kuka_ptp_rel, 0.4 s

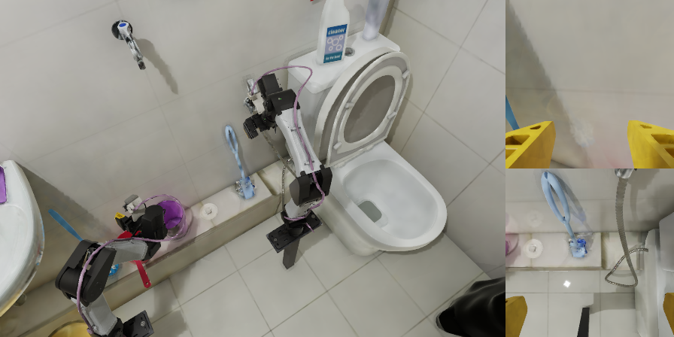R joints -12 78 98 -82 -5 -11, 283 -397 556, 48 -1 -88, 0 -100 1, 94. L joints -52 108 45 41 -75 -9, 356 156 376, 91 41 -10, 37 -90 -24, 50. Camera -320 -23 1368, 48 -26 -84, -53 -85 -5

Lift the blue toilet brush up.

L: PTP_REL {A1 7.95, A2 15.60, A3 -4.25, A4 14.40, A5 0.30, A6 -6.17}
L: GRIP(49.8)
